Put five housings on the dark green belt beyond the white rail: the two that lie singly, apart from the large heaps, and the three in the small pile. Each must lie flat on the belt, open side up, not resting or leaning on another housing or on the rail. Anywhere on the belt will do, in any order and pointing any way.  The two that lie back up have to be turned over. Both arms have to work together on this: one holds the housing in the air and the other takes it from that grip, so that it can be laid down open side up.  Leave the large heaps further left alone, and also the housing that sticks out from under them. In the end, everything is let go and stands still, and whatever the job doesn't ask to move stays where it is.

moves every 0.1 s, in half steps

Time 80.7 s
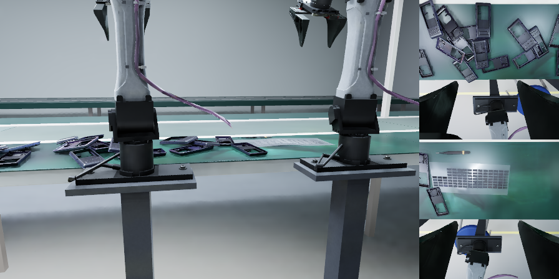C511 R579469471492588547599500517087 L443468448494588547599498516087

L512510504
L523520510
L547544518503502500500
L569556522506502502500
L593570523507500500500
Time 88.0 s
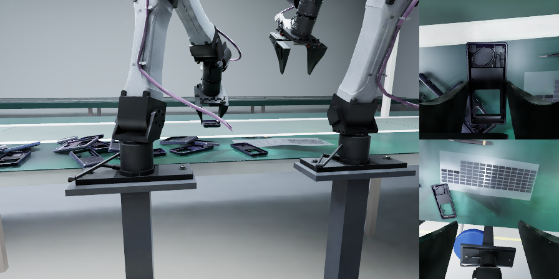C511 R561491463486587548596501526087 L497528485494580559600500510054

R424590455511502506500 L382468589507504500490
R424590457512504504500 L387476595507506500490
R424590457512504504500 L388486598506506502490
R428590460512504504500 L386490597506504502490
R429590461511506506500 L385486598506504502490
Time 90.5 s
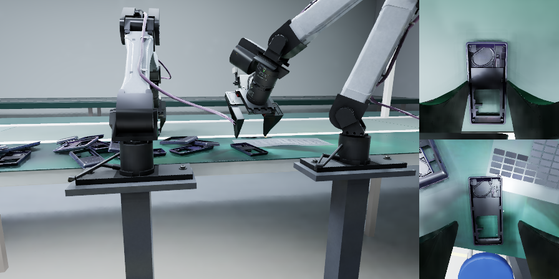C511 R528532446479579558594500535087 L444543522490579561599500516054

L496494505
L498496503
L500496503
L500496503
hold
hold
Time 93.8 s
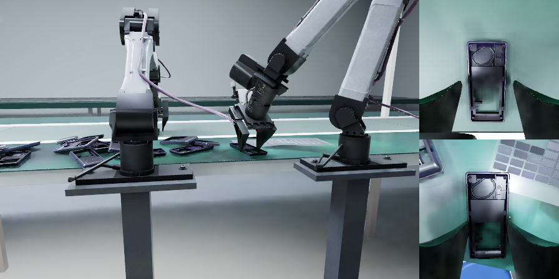C511 R527542445476579557592500539054 L443542523490578561599500516076

R488470509504500505490 L500486500500502500510
R476440515507500510490 L502472501500502500510
R481414528507502510490 L502440497502498501506
R482392544507502510490 L507406498507496500500
R490408586507504508490 L518396473510490500500
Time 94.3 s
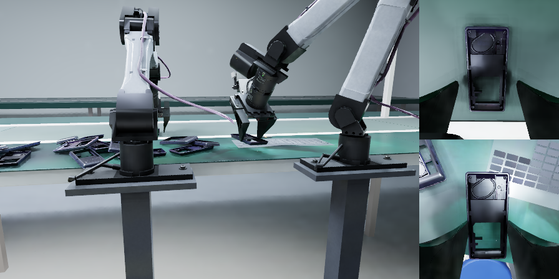C511 R528533449478579557593500536054 L444541518491583555599499517086

R499434617505502504490 L528386456516484499500
R505470635501500498490 L541406430514476498500
R504492639500498497490 L550442418509470494500
R498494644500498500490 L550478408503462492500
R494488649503500502490 L546494404500454490500
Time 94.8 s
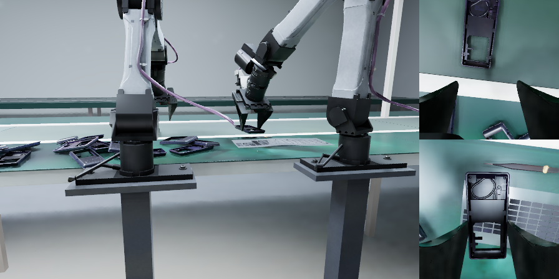C511 R532532477485581557596499526054 L453530503485582555595496532086

R492482655505502504490 L543490404501450488500
R493480658508502503490 L540484408506446489500
R494482659508504503490 L540482408506446489500
R497484656506506502490 L540486405503444490500
R498490654503506502490 L538492408503446490500
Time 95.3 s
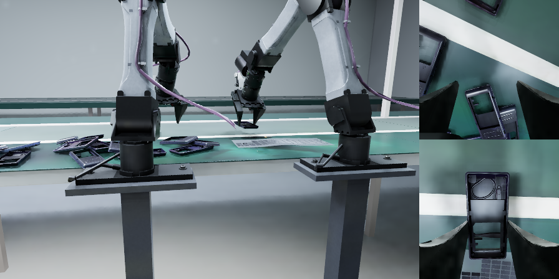C511 R534533509489580559598499519054 L463530483476585546581492558086

R499496653503506502490 L535494411504448491500
R498508632505504504490 L525492431508456493500
R496516610 L516490449506462495500
R492522570 L507490468507470498500
R490522546502498501490 L503494477506478499500
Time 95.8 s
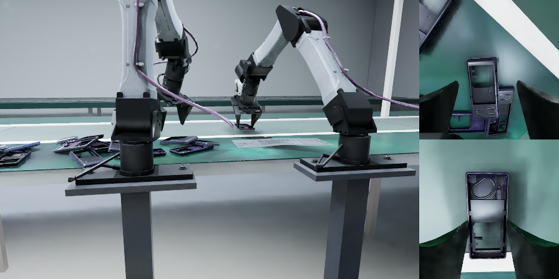C511 R535540531492580560599499514054 L468530473470587540565488575086

R488514529 L501494483504486501500
R486506525 L498494486503492502500
R487498523506498502490 L497492488505496504500
R489500522506496502490 L497492488
R488500519 L497492488
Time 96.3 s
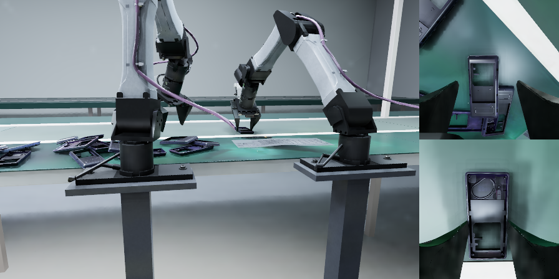C511 R535542532491580560599499515054 L468531471469587539561487578086

R489500514 L499492492
R490500513 L498494496
R490500513 L497496498
R490500513 L498500499
R490500513
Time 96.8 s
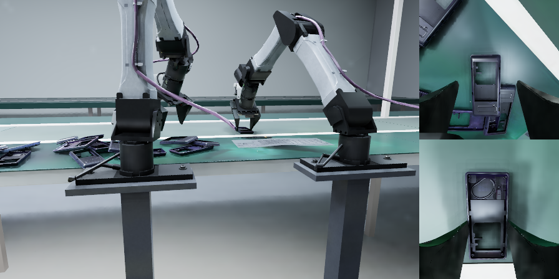C511 R534542533491579561599499515054 L468530470467586540561487578086

R493500510
R495500506
R494500505
R494500505
R496500502
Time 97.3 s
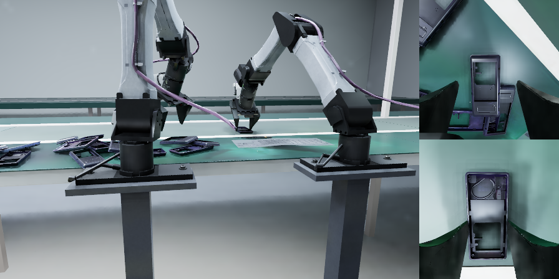C511 R534542534491579561599499516054 L468530470467586540561487578086

hold
hold
R499498502500500500522 L501512498497500500500
R499498502500500500522 L503524500
R500498500500500500519 L504542498494500501500
